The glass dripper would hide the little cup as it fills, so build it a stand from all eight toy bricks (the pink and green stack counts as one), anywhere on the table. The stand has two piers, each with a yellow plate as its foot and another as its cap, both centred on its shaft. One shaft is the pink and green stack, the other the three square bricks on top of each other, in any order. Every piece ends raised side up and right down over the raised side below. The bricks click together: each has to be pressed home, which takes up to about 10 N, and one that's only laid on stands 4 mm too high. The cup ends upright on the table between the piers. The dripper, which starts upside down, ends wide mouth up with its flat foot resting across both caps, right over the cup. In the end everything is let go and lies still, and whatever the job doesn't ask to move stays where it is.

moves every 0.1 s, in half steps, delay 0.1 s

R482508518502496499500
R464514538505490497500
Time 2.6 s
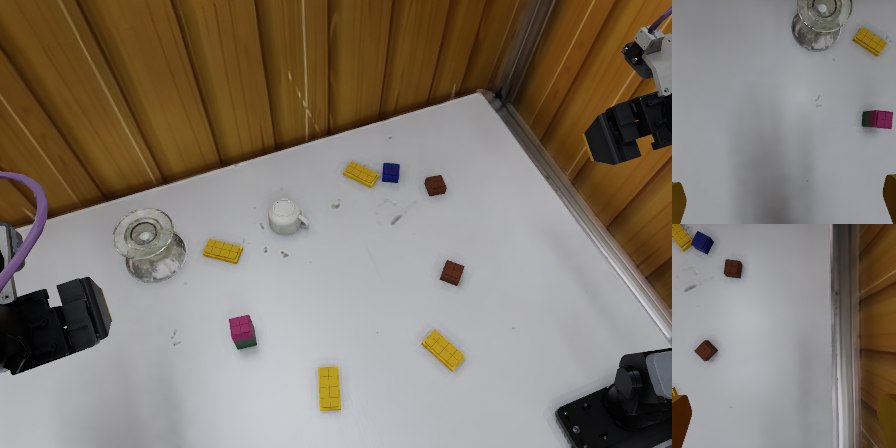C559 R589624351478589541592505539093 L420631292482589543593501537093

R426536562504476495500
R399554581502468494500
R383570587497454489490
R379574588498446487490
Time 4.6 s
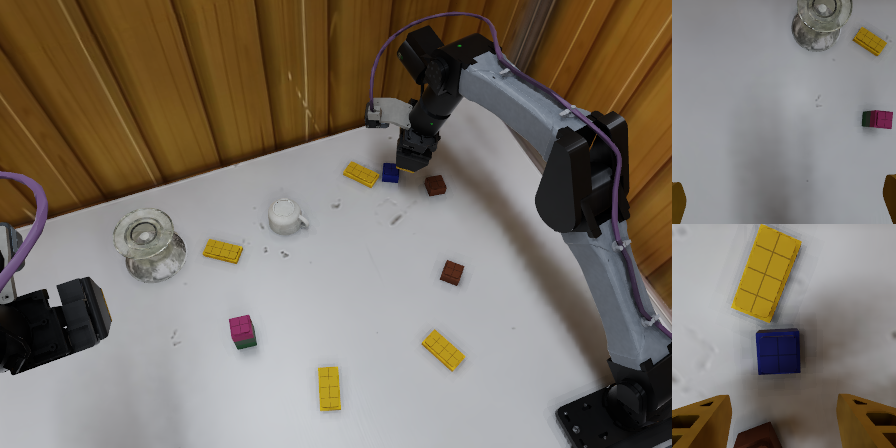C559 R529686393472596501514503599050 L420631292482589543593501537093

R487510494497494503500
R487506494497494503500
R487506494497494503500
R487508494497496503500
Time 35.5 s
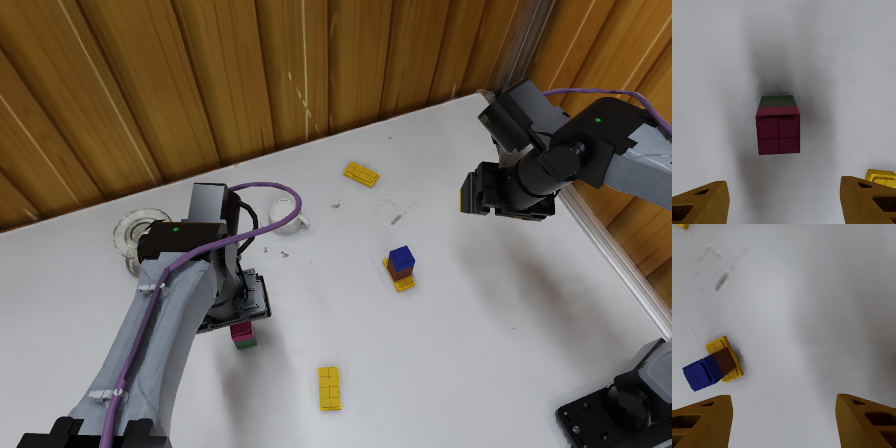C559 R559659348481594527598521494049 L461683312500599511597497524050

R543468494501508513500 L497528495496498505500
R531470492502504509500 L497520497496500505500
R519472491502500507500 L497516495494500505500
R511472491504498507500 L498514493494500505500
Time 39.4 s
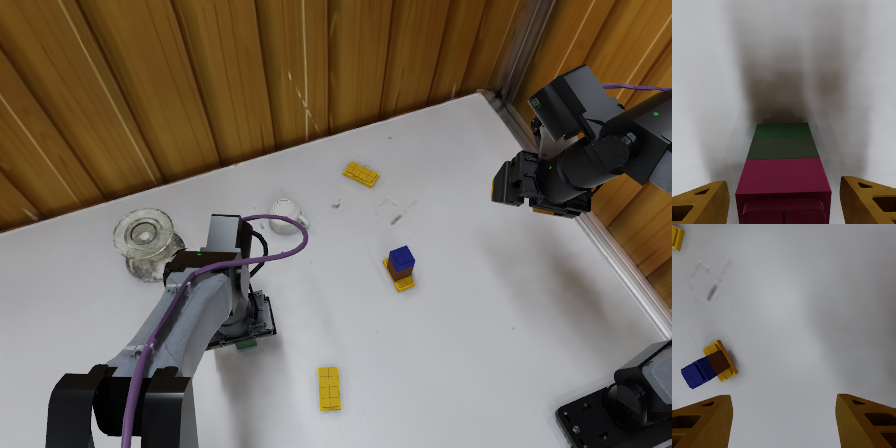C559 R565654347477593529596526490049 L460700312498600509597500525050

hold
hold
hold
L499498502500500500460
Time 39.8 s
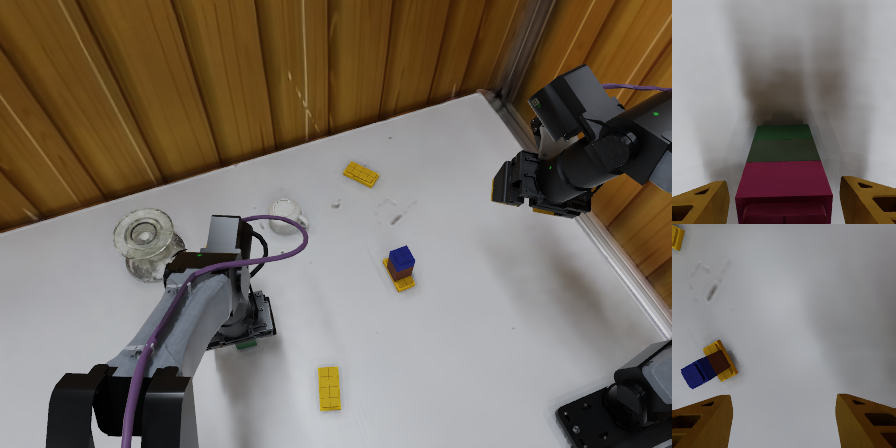C559 R565654347477593529596526490049 L460700312498600509597500525050

L498498499500500500460
L500498500500500500469
L500498500500500500470
L500498500500500500470
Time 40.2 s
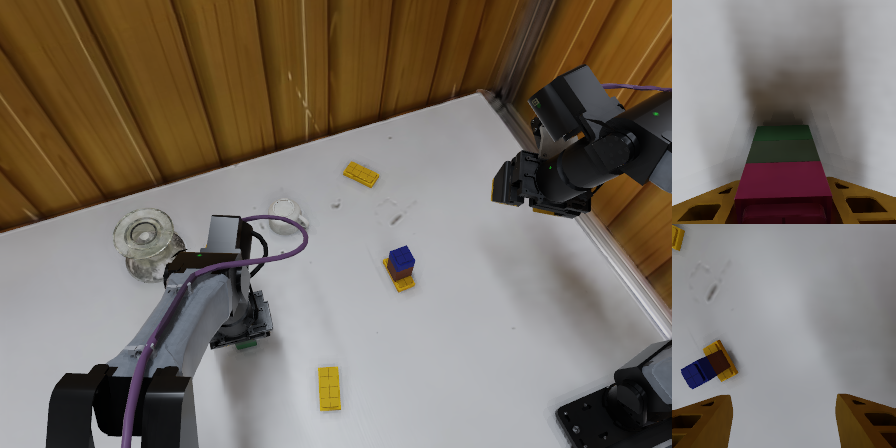C559 R565654347477593529596526490049 L460700312498600509597500525031

L498486499
L500474500
L499456502
L499440504
L517422490
L534414470500502500490
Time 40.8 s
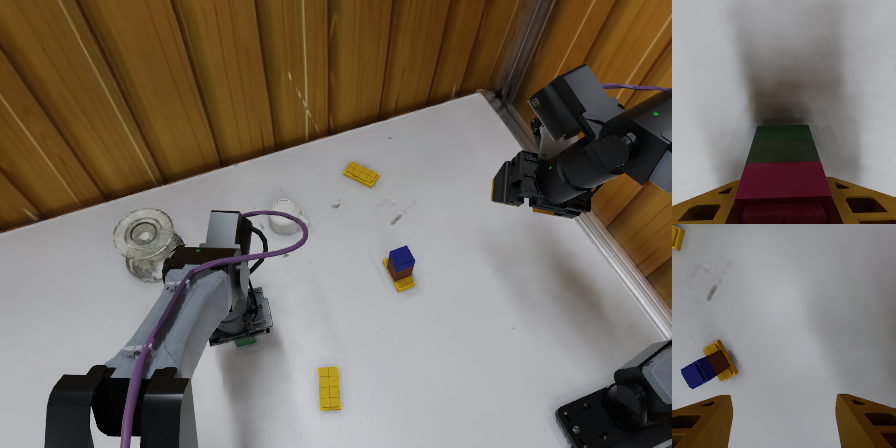C559 R565654347477593529596526490049 L461697313497599510597500525031

L573422442498508499490
L601434425498510499490
L616454417496514499490
L614474408494512498490
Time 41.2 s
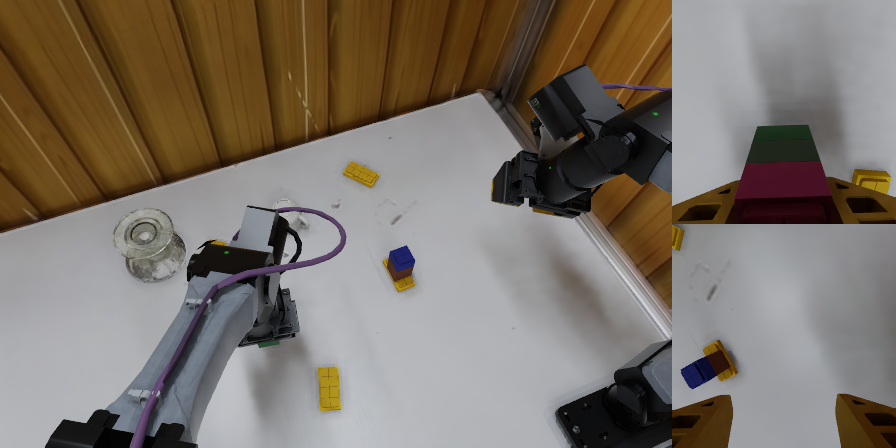C559 R565654347477593528596526490049 L480686305500599513599499513031

L590496418494510500490
L574506432496508501490
L540514455
L520520475502498501490
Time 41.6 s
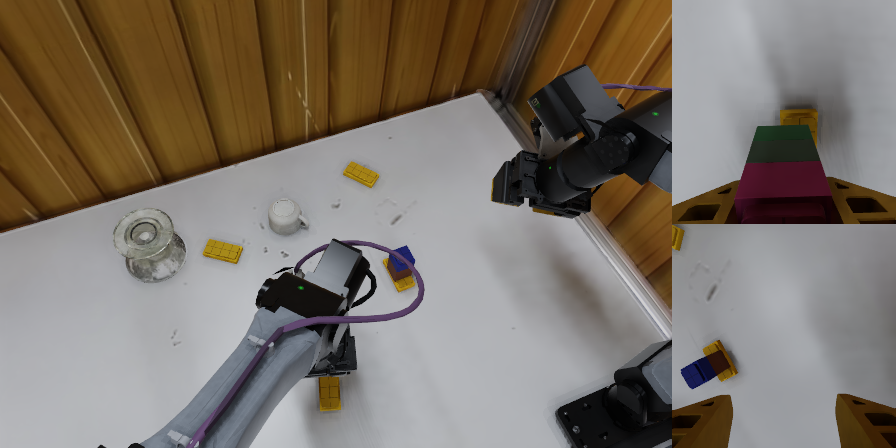C559 R565654347477593528596526490049 L492689294500600509600500505031

L504518487502496501490
L500514492
L504502499
L503496503
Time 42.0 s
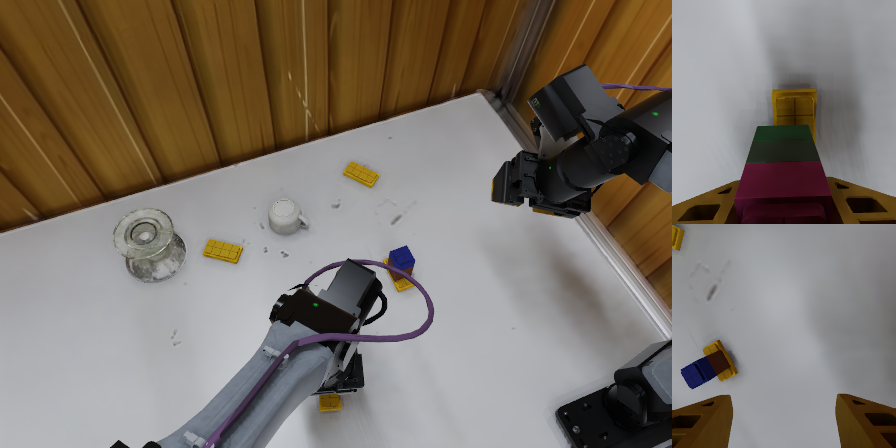C559 R565654347477593528596526490049 L492693291498600507600501507031

L503490505
L503490505
L501490502
L501490502
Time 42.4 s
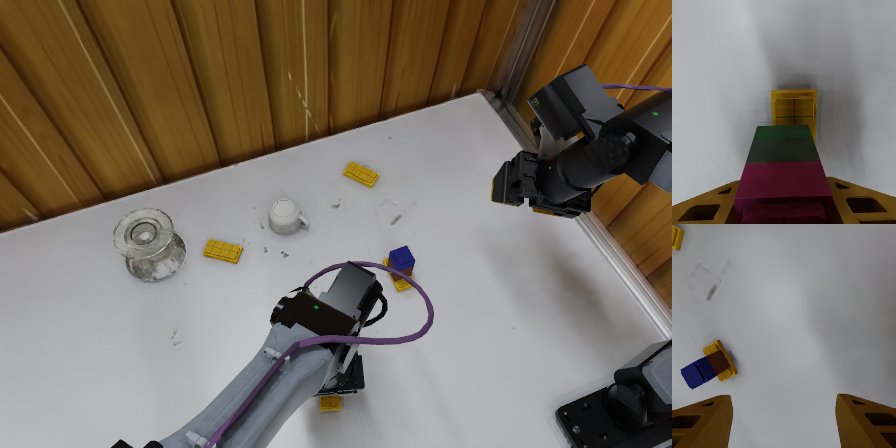C559 R565654347477593528596526490049 L492693291499600508600501507031

L501490502
L501492502
L500496500
hold
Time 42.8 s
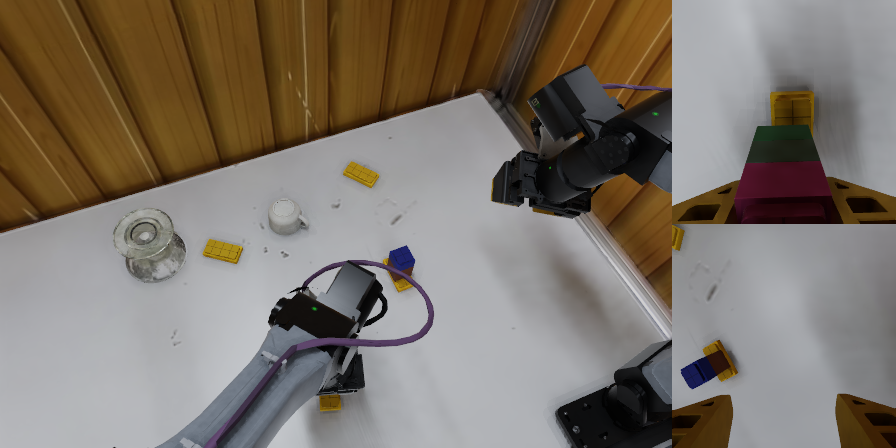C559 R565654347477593528596526490049 L492692292499600509600500507031

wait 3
L504504501
L505508504
L508512502
L508516502
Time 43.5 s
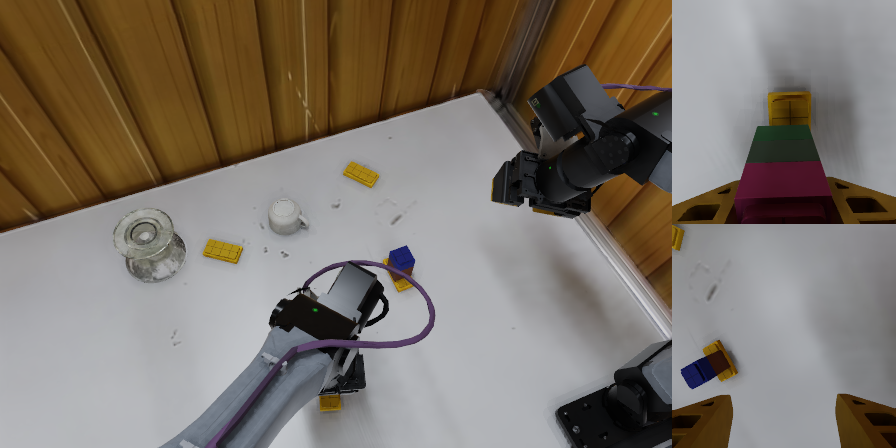C559 R565654347477593528596526490049 L493692292500599510600499507031

L506520500
L506522500
L503522497
L503524497495500503490
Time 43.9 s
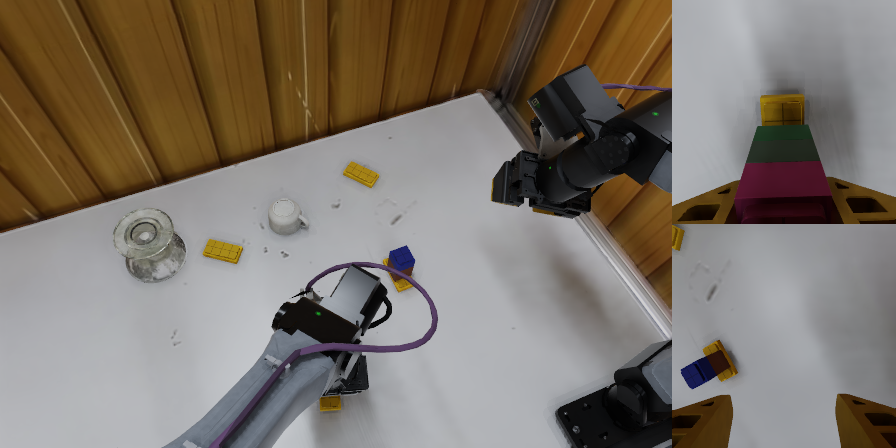C559 R565654347477593528596526490049 L494693292501599511600499507031

L501522498494500505490
L500518500494500505490
L498518499494500505490
L498516499495500503490
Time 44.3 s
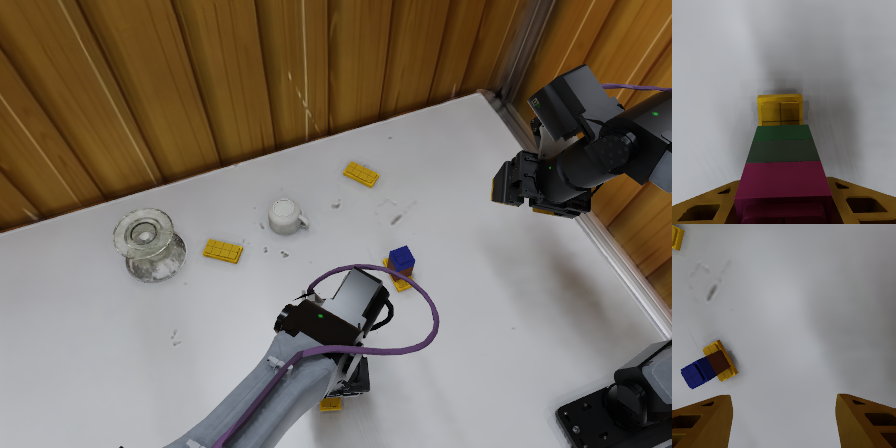C559 R565654347477593528596526490049 L494693292500599511600499507031

L500516500495500503490
L500516500495500503490
L499514498495500503490
L500508500
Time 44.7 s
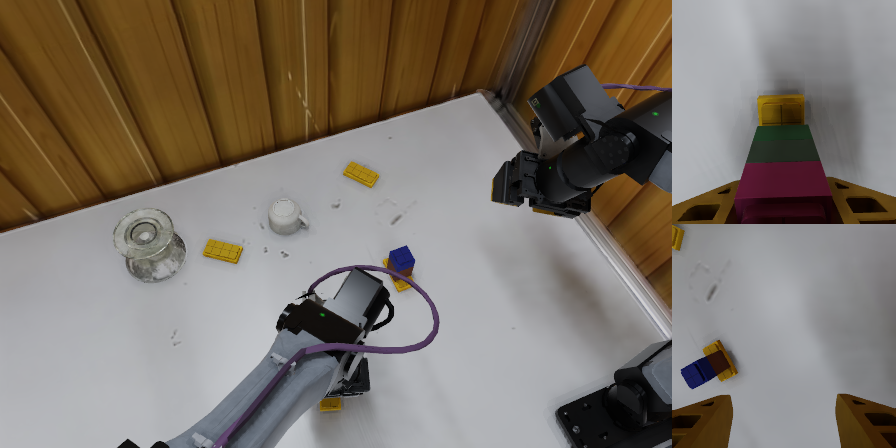C559 R565654347477593528596526490049 L494695292499600510600500507031

hold
hold
hold
hold
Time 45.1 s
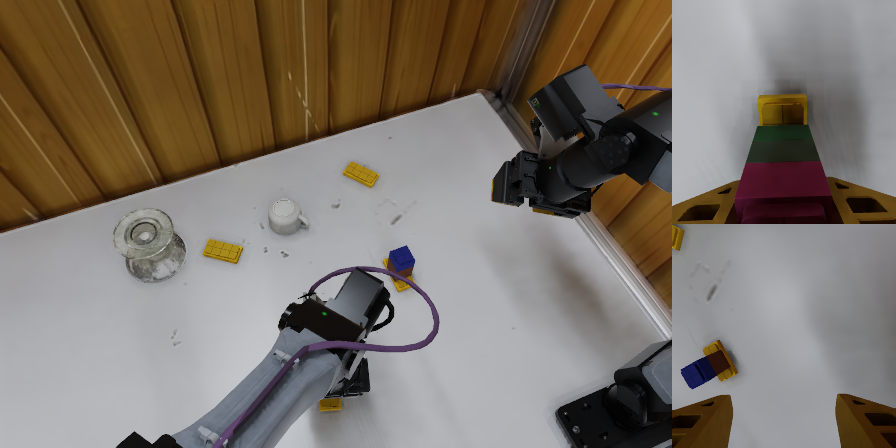C559 R565654347477593528596526490049 L494696291498600508600501507032

hold
L500504500498500501490
L501510498495500503490
L501512498495500503490
L502508501
L500506500
L500504500498500501490
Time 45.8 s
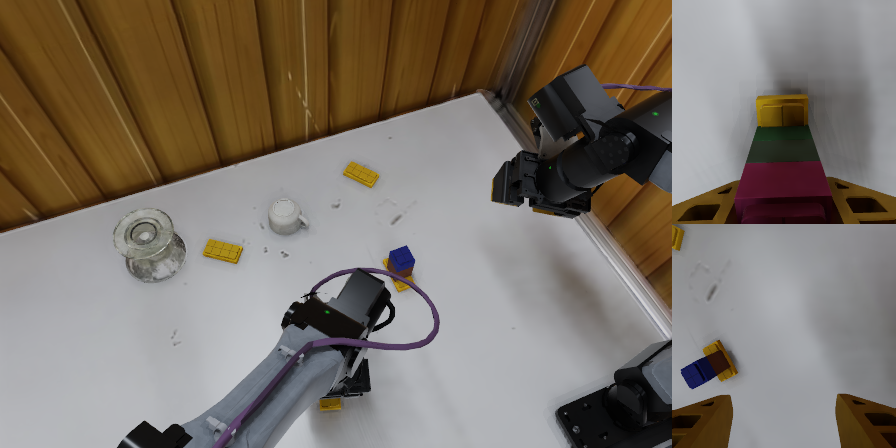C559 R565654347477593528596526490049 L494697291498600507600502507032

L499510496495500503490
L498518493495500503490
L498516493
L498516493
L496516491495500503490
L496516491495500503490
L496516491495500503490
L496516491495500503490
L496516491495500503490
L496516491495500503490
L496516493495500503490
L496516493495500503490
L496516491495500503490
L496516491495500503490
L496516493495500503490
L495494494493500504490
L497472497493500504490
L500454500495500503490
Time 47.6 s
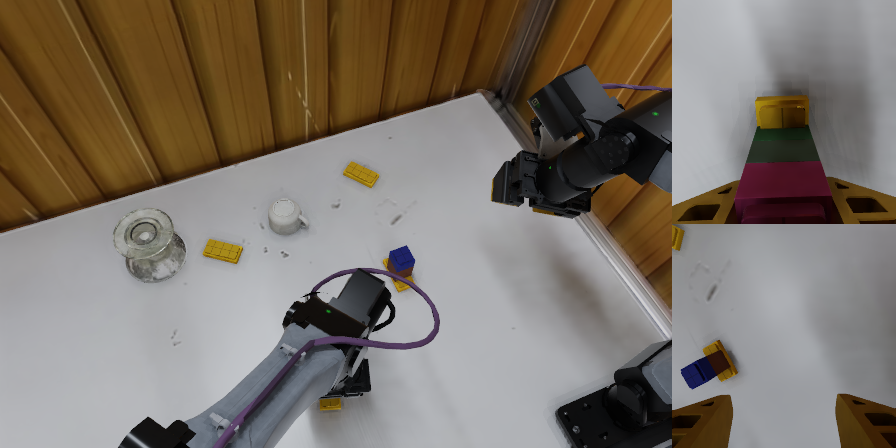C559 R565654348477593528596526490049 L494697292497600506600502507032

L498436499
L499432516495492503490
L500432535495486503490
L507448577495472503490
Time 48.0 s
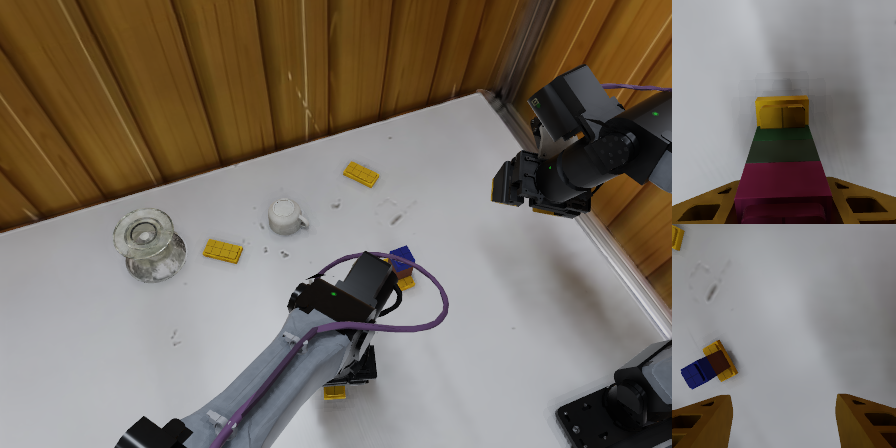C559 R565654348477593528596526490049 L497689297498600508600501508032

L509472605495462503490
L508490623495456503490
L510496626498458501490
L506502608499466502490
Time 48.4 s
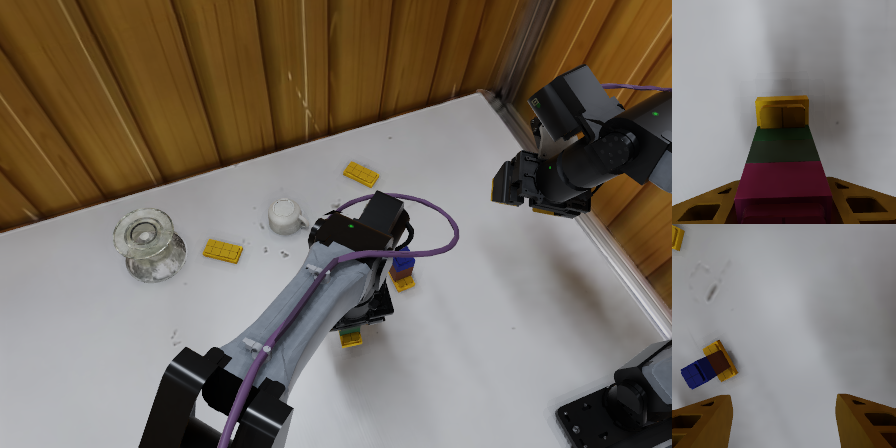C559 R565654348477593529596526490049 L504689321498600510596499528032

L503506590501474502490
L491516552499482502490
L486522527499488502490
L477518506497492503490
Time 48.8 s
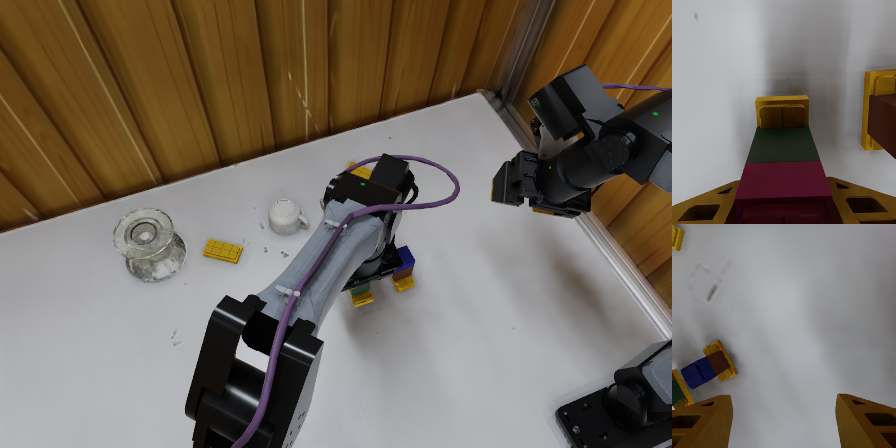C559 R565654348477593529596526490049 L506692330498599510594499534032

L477516502497494503490
L478514498497494503490
L479512500497496503490
L482506503
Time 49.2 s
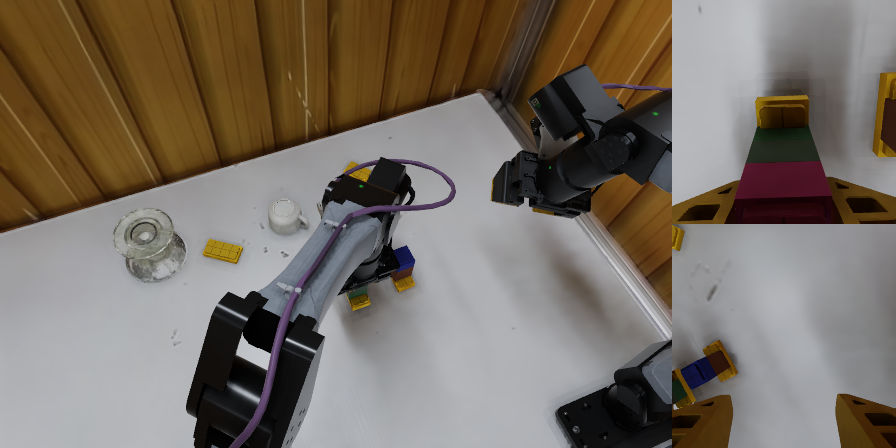C559 R565654348477593529596526490049 L505694329497600509594500535032

L484502506
L484502506
L484502506
L484502504
L491500502
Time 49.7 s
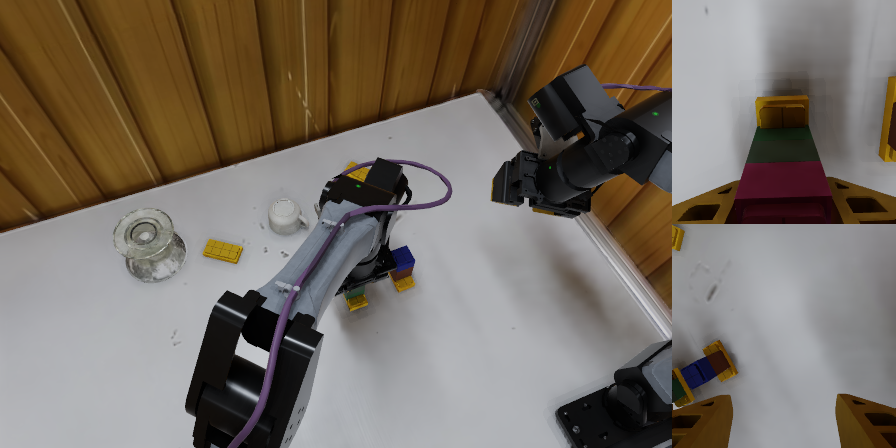C559 R565654348477593529596526490049 L503694330496600509593500537032

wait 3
L500504500
L499508502
L498512501
L496514501
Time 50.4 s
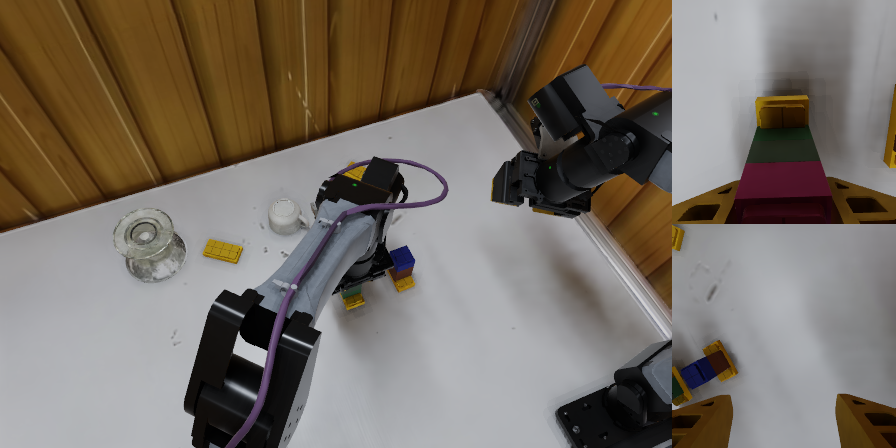C559 R565654348477593529596526490049 L503695330496600509593501537032

L494514500
L494512500
L496510501
L498508501
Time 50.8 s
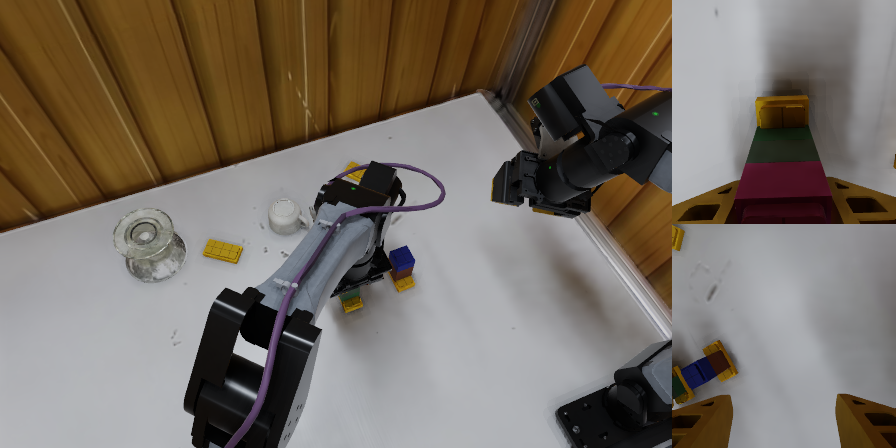C559 R565654348477593529596526490049 L502697329496600508593501537032

L499506502
L499506502
L498504501
hold
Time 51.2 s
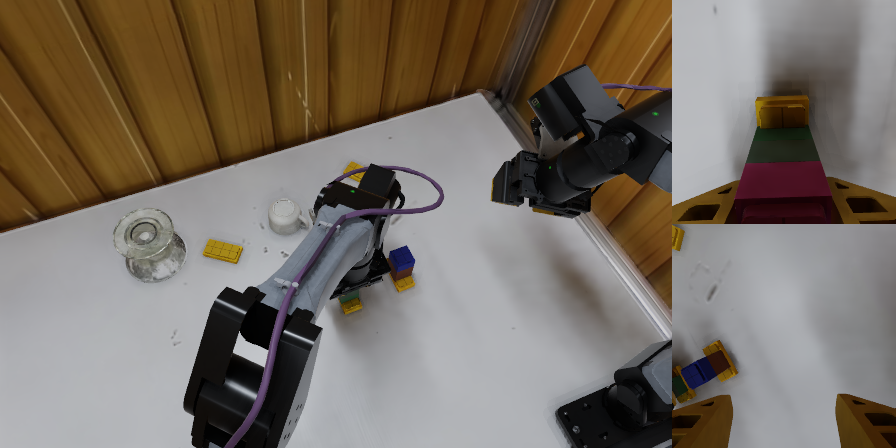C559 R565654348477593529596526490049 L502698329496600508593501537032

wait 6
L498500499500500500519
L497498497498500499519
L495474494498500501517
L498446493
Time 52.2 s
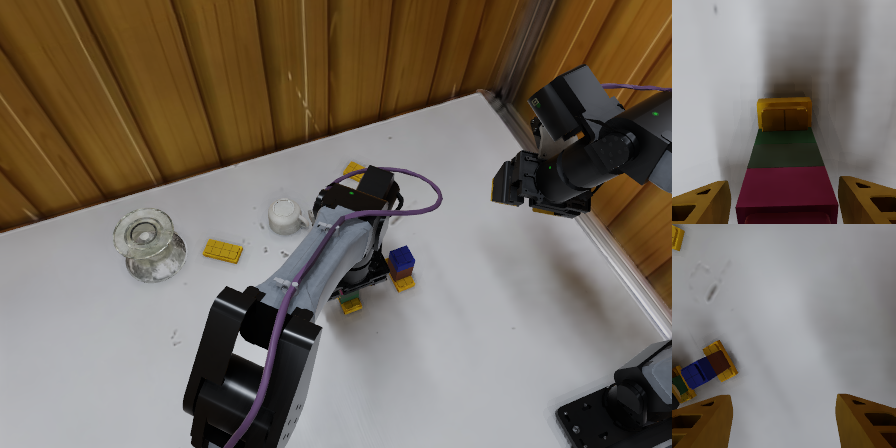C559 R565654348477593529596526490049 L501699329496600508593501538049

L501412496
L503382497
L475384535509496505500
L444404563514492510500
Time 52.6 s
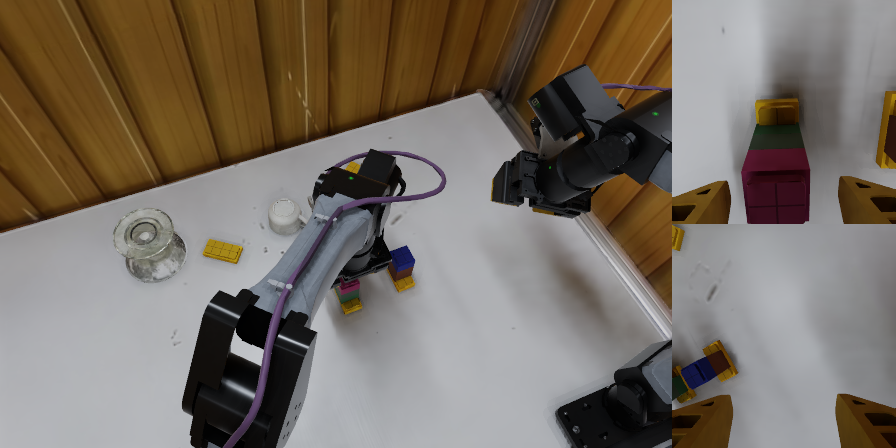C559 R565654348477593529596526490049 L503687334497599513593498538049

L410446588518484516522
L393484602517478520522
L396510601517476521525
L409512607520478518514
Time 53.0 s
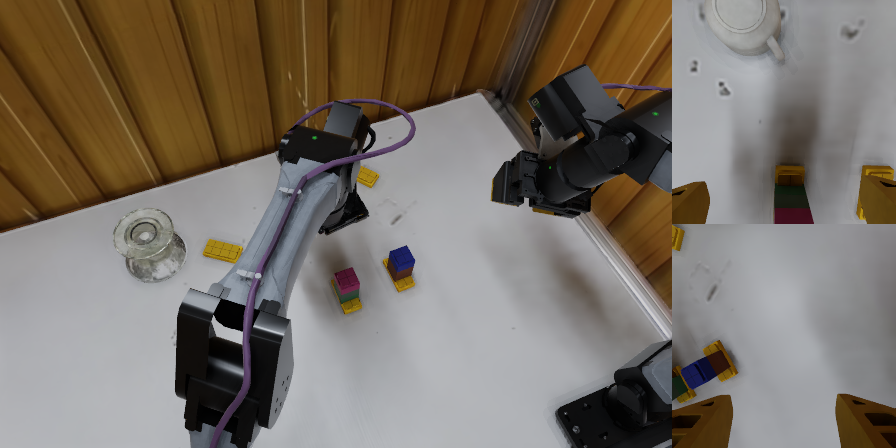C559 R565654348477593529596526490049 L485683354487596525587499550079

L433514595521484514508
L448514585520488510500
L473516557517494507500
L493516538513498504500
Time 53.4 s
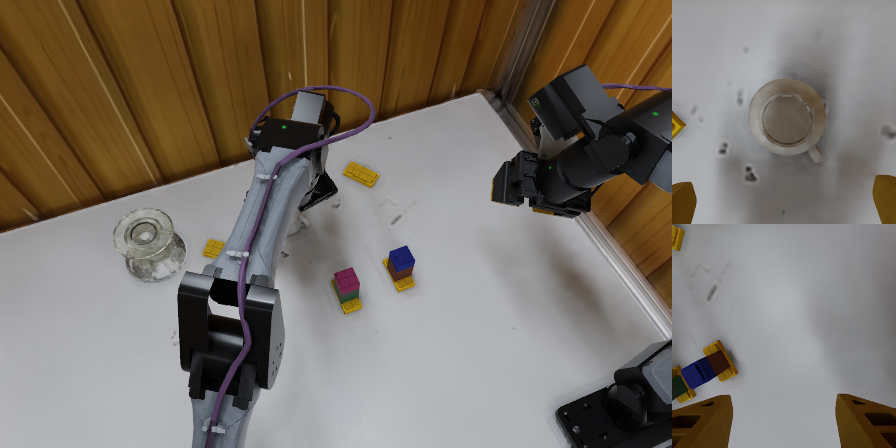C559 R565654348477593529596526490049 L475689365480594529583500556083

L503512518508500502500
L507512506
L507502504
L507492504
